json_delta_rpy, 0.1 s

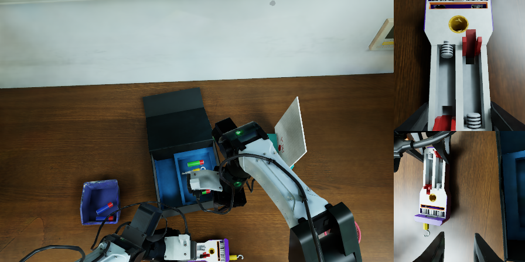R 276 -55 136, -32 30 -90, 95 4 -32, 24. L 185 38 20, -1 -63 -77, -100 1 1, 44. Camera 60 -7 941, 47 0 -88, -3 -100 -1

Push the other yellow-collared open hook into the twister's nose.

{"right": {"position": {"x": 12.4, "y": 4.5, "z": -4.4}, "rotation": {"roll": 0.1, "pitch": -1.4, "yaw": 0.5}}, "left": {"position": {"x": 0.2, "y": -1.1, "z": -0.2}, "rotation": {"roll": -0.1, "pitch": -0.3, "yaw": -0.2}, "grip": 0.29}}
